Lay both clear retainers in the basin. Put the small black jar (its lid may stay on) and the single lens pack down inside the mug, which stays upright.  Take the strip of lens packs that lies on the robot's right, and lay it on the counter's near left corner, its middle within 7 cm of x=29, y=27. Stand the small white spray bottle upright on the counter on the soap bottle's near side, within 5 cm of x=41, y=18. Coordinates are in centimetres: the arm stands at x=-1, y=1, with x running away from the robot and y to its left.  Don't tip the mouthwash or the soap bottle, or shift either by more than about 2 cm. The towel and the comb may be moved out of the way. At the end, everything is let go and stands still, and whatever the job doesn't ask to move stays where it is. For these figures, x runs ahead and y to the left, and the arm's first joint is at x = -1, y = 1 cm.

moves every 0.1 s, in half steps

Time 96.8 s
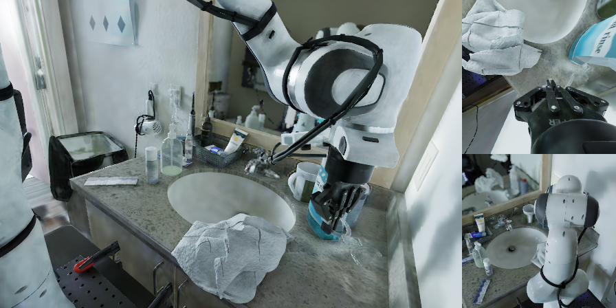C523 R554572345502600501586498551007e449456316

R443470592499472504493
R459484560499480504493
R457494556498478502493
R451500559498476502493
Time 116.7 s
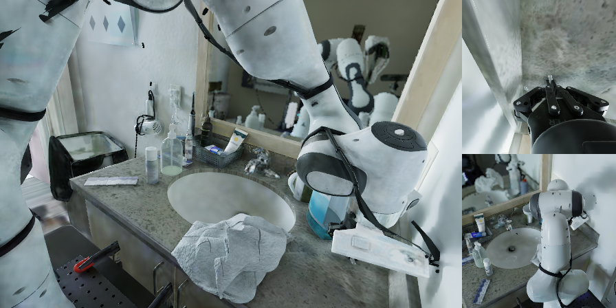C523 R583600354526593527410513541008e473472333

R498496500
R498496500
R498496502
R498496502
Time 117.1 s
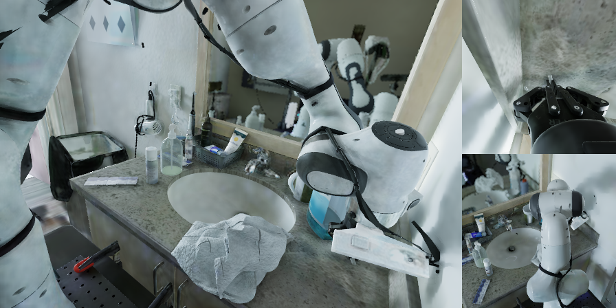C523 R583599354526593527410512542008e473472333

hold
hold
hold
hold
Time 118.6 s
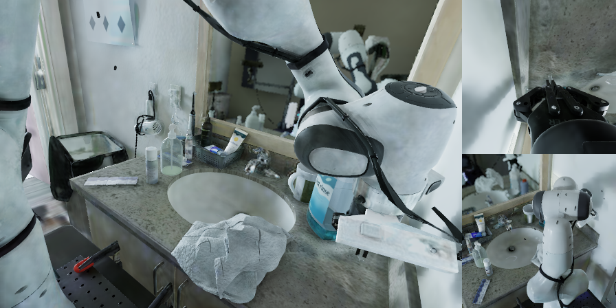C523 R575583342526594524411513545008e460461323

R384416525503522508492
R387436549503524508492
R400448551501526508492
R414460553499528506492
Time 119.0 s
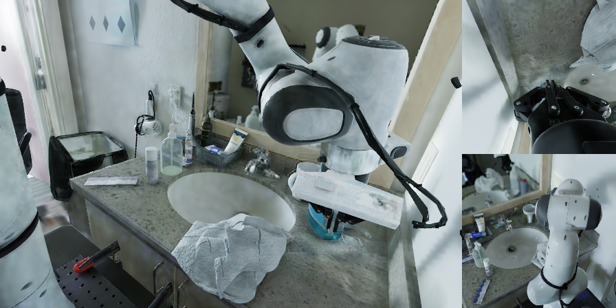C523 R558574348522595521417508555008e445454313

R424466556499530506492
R429470563501530506492
R434480571499530508492
R439490576499532510492
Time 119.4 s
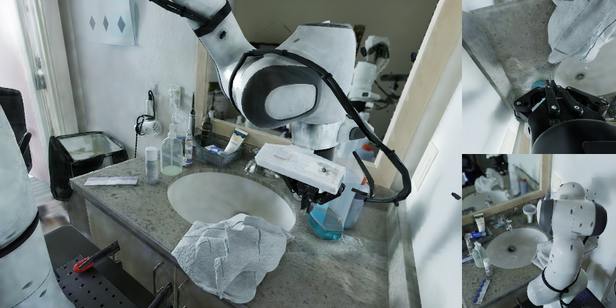C523 R548571356521596517424505565008e438453308

R445496578497532510492
R452504579497534510492
R456508580495534511492
R458510582496534513492
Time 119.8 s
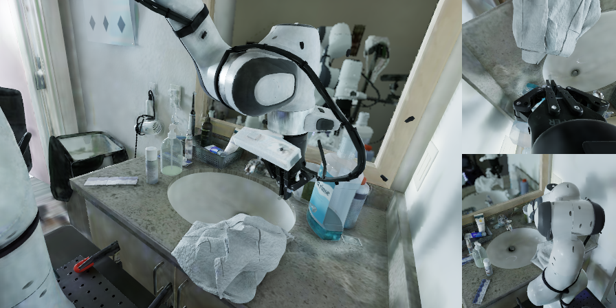C523 R537572369518598512438502578008e436452310

R460512584496532513492
R467514587494532513492
R471516588493532511492
R473524590493534511492
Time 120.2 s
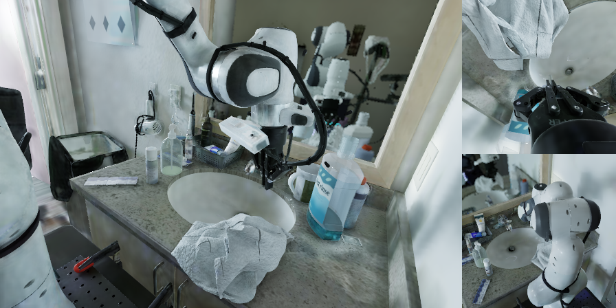C523 R530573379513599509450499586008e436453312

R473532590494534513492
R475536590494532513492
R480554579494528513492
R485572572493526511492
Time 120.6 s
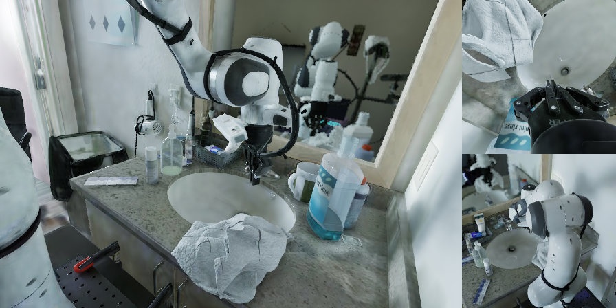C523 R522578390509600504466499594008e440454319

R488584564495524511492
R497596553497518510492
R504602546501514506492
R509608541502512504492
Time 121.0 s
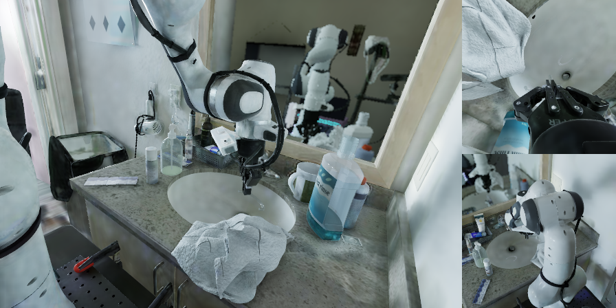C523 R519590394505600500474501597008e445457328

R509612539502512504492
R507612537502510504492
R507612539504510503492
R507614539504510503492
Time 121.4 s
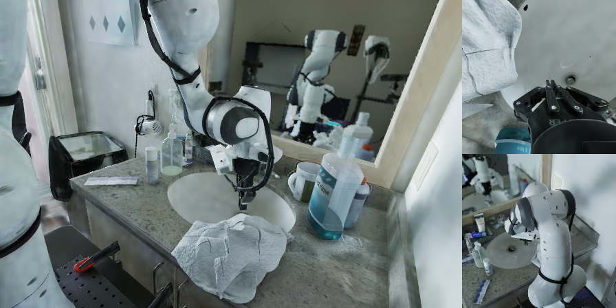C523 R518605395503600499478502598008e452462337

R509614539504510503492
R509610537502510504492
R512586535504508501492
R512576533504508501492
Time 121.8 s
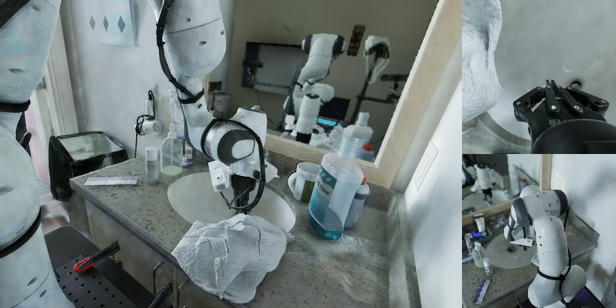C523 R517618396501600498481502598008e457468344

R512566531504508501492
R510562531504508501492
R510556529506506501492
R510552529506506501492
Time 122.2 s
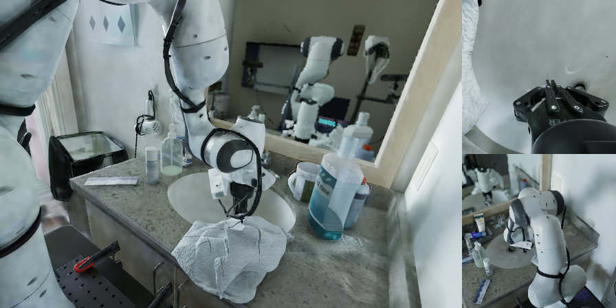C523 R516624397501600498483502599008e460471348

R509546527506506501492
R511542527506504501492
R511538525506504501492
R511538525506504501492
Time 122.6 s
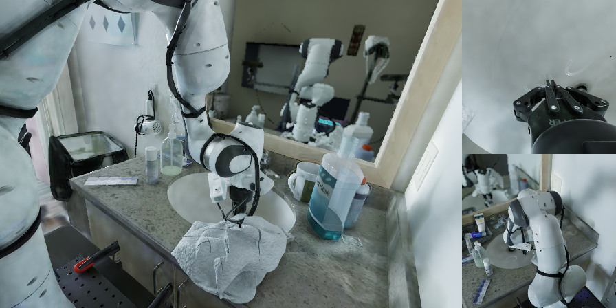C523 R516627398501600498484502599008e461473350

R511538523504506501492
R510536519504506501492
R510536517504504501492
R510534515504504501492
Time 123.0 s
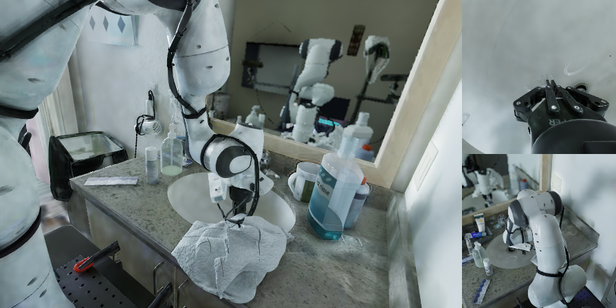C523 R516628399501600498485502599008e462474351

R510534515
R510532513504504501492
R510532513
R509530511504502501523
R509526509504502501523
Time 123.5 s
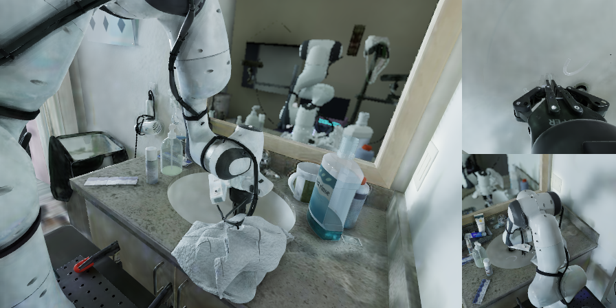C523 R517630400500600499486501599014e463476352

R509520505502500502521
R507508507502498500513
R503496510
R499488508
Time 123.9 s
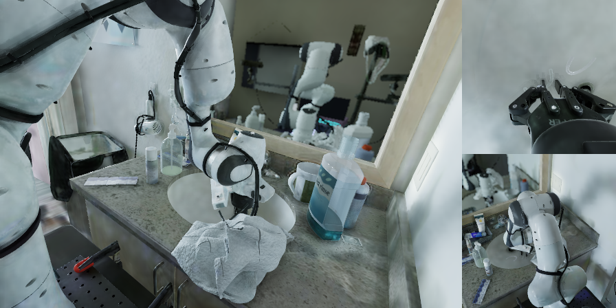C523 R518634400500600500487500599031e465478353

R495488505
R494488499
R496490497
R496490497
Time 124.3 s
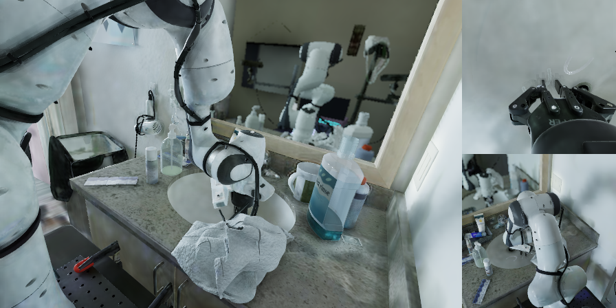C523 R518633401500600500486500599031e465478353

R495490495
R493494495
R493496493
R493498493
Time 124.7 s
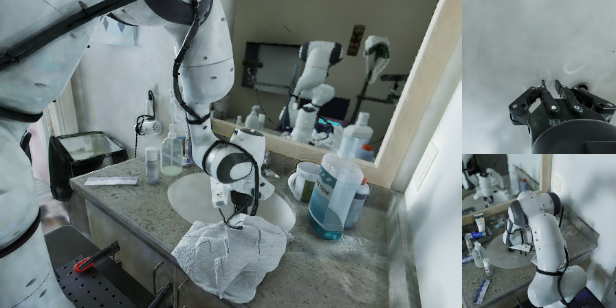C523 R518632401500600500486500599031e465478353

R495498495
R499500496
hold
hold
hold
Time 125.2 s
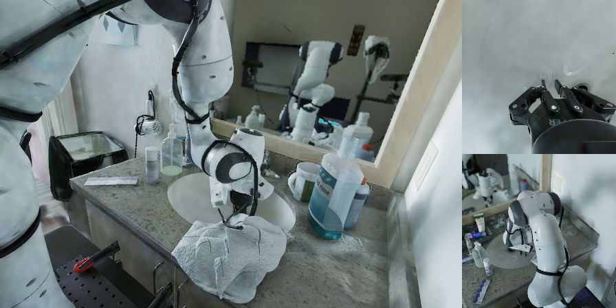C523 R517632401500600500486500599031e464477353

hold
hold
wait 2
R504456499500504500500
R508410497500508498500
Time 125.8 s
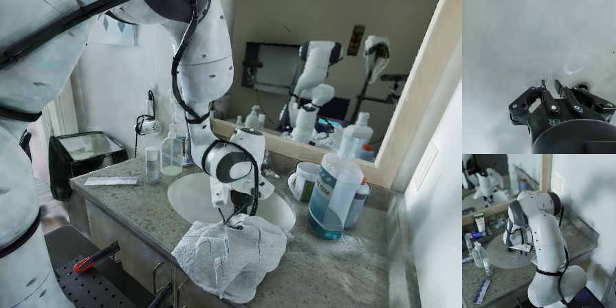C523 R518631401501600500486500599031e463476352

R509366493499512496469
R507340489499516494469
R502330484499516494473
R499332476499516494482
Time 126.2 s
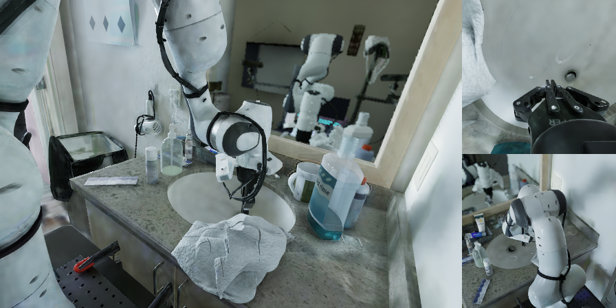C523 R521609401504600501492499600005e455466343

R500338472499518492491
R504342469497518492500
R516354452499524492500
R530364438501530492500
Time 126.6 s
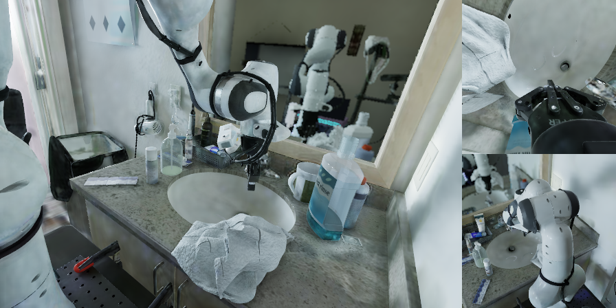C523 R523588399506600501500499600000e446458331

R542402420501534492500
R547434411503536494500
R549460407503536494500
R537480429499526494500
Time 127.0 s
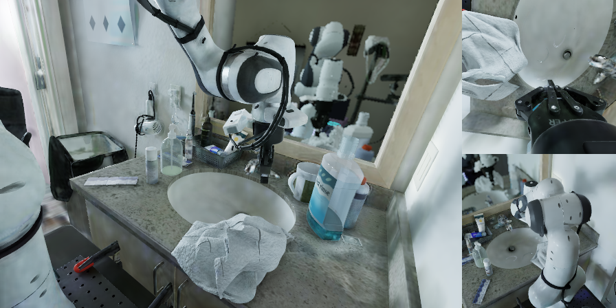C523 R530575387509600504518495598000e441454320

R540484430499526494500
R543482430501530494500
R552480421503534494500
R544482434501526494500
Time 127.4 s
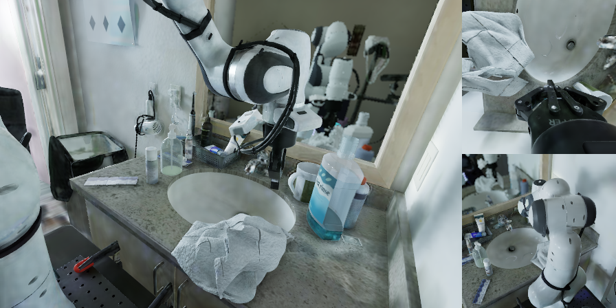C523 R536573377510599504531493595000e441454316

R546482432503526494500
R547482429503528492500
R554480420503534492500
R544484438503526492500
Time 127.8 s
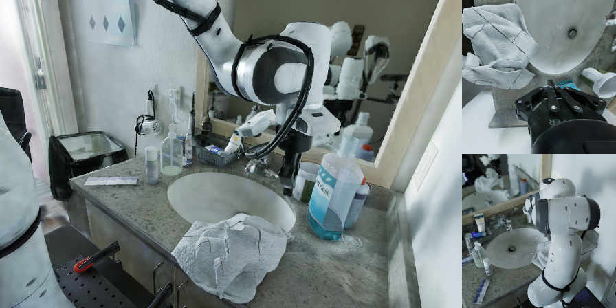C523 R541571368511599505544491590000e440453313

R550488437505528491500
R558494436507530491500
R566498431509534491500
R574514432513534490500
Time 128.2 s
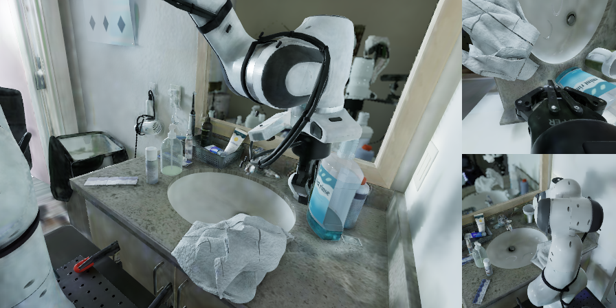C523 R548569358514599507555486582000e441453311

R579530438517536492500
R582542445517532492500
R586556451517530492500
R591564454515528490500
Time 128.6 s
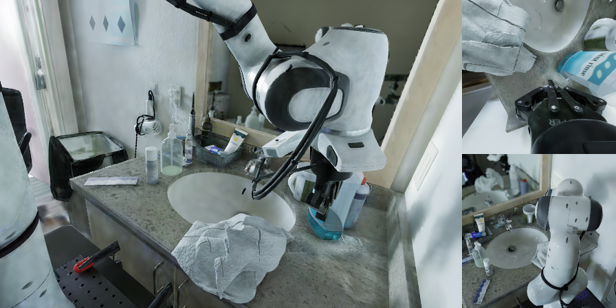C523 R555573351517597515567477571000e444454313

R595570456515528490500
R578554466509518493500
R585554471513518492500
R590554480521522493500
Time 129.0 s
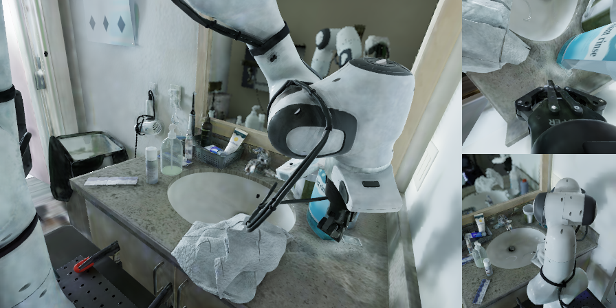C523 R564581346522595524575468558000e453457319

R581544486519518492500
R578544494523516493500
R578542508531514494500
R574536525540512495500
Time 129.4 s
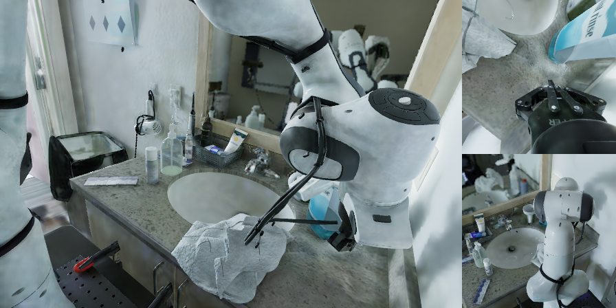C523 R572586347527589537579458544000e460461322

R571534533546510496500
R566528540548508498500
R562524544550508498500
R561522549552506497500
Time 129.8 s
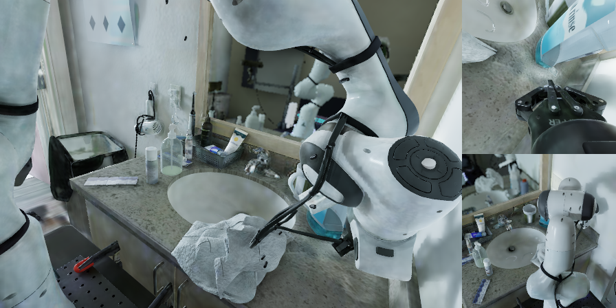C523 R578588352530578554580448530000e467465322

R559522549552506497500
R559524553546506498500
R557528555540506499500
R554528558526504501500
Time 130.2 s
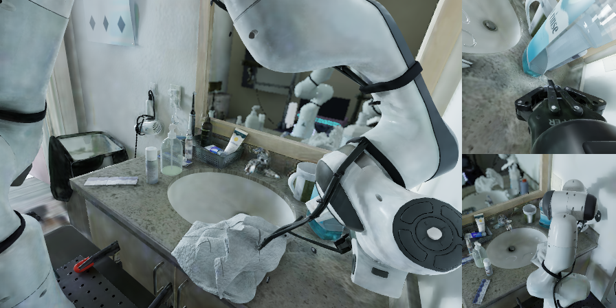C523 R584589361534560572580441512000e475470321

R549530554516502502500
R540526541508500501500
R534528528
R529532519
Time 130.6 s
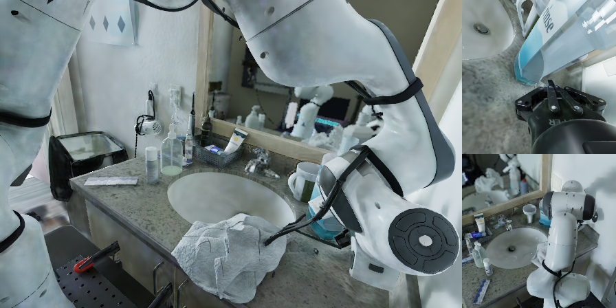C523 R588590368534557575580440509000e479474322

R523536509
R519538504
R516540500
R514540498
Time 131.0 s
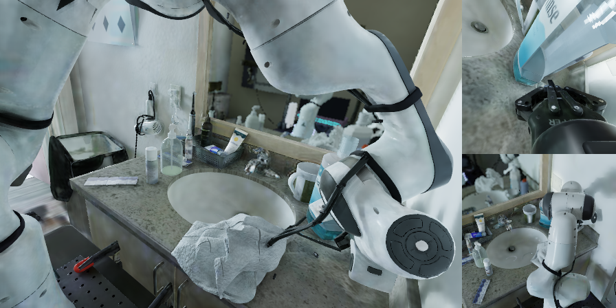C523 R589593369534557575580440509000e481476323

R514532498
R514532498
R514532498
R512530498
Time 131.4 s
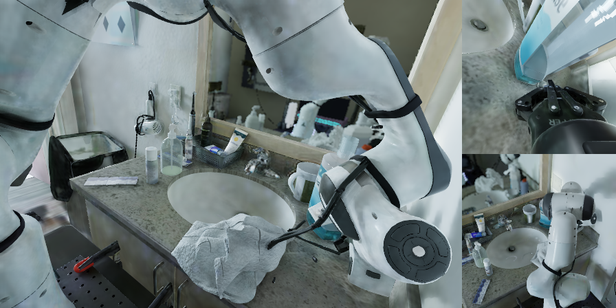C523 R589595369534557575580440509000e482477324

R512526498
R512522498
R512518498
R512518498
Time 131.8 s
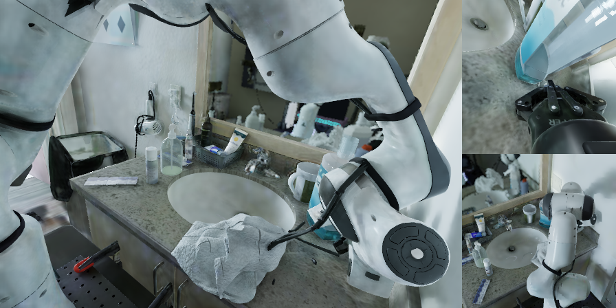C523 R589596369534557575580440509000e483477324

R512518498
R510516497
R508512497
R506508497
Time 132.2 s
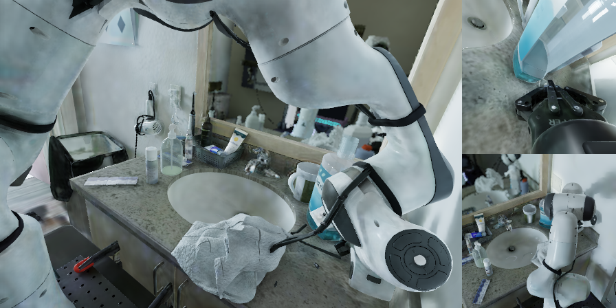C523 R591597369534556576580441508000e484479323

R500508498
R498508498
R496508499
R496508499
R486508486491502505500
R476510471485504510500
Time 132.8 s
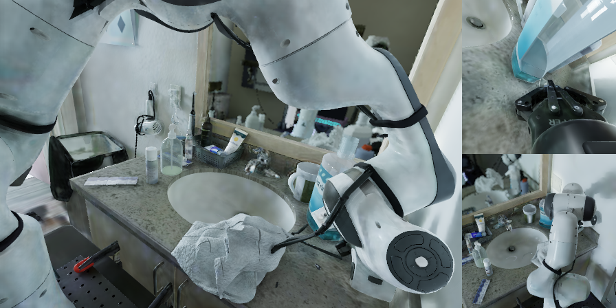C523 R591597369534556576580440508000e484479323

R466510458480506515500
R457510445474508517500
R447512436470508520500
R439512433468510520500
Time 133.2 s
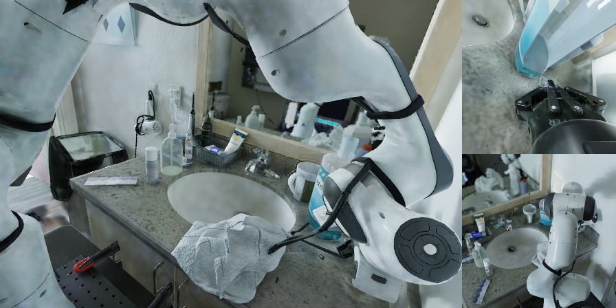C523 R590598364532563571583445511000e483477323

R435512432468510520500
R433512434468510520500
R434504440472510520500
R434502438470510520500
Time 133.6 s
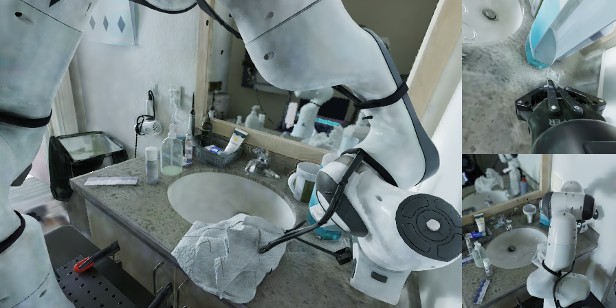C523 R585599357530573561587453514000e479473323

R433502436470510520500
R433502436472510520500
R436502438472510520500
R436502438472512518500
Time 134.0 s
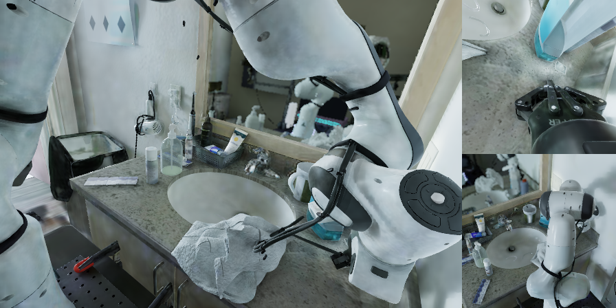C523 R579599350525582552591462516000e475470323

R441494445476510515500
R444486453480510515500
R453474464479504509500
R462460473480500505500
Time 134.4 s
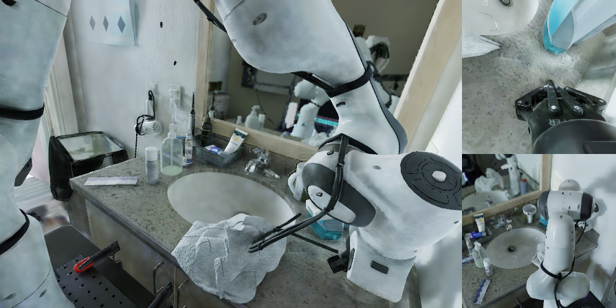C523 R575599344521588543593469518000e472468324

R471456481472490500540
R476452489465482494540
R479456491461476493540
R479462495461472493540
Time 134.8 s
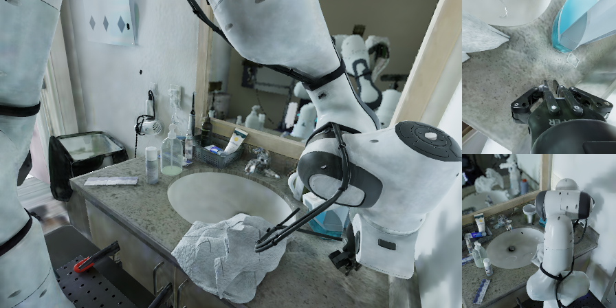C523 R574597342518593531591472532021e469466325

R481468492465466492533
R485472492469462494524
R489474489473460495516
R491474491475456495507
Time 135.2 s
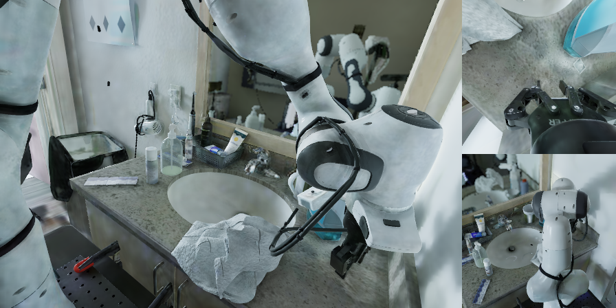C523 R573596341515598516580478556053e467466327

R493476495479452497500
R496478499482450498500
R496480499484448502500
R498482498484446504500
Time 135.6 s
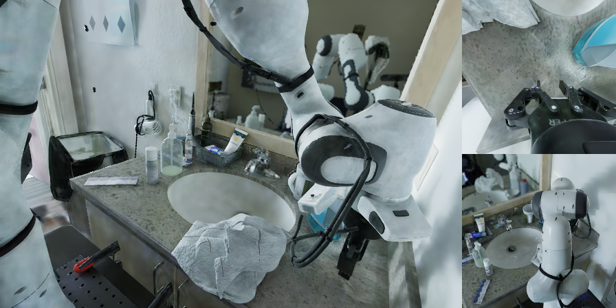C523 R572595341512599511563484576053e467466328

R502486500484446504500
R504488499482446504500
R504490499482446504500
R504492499483446506500
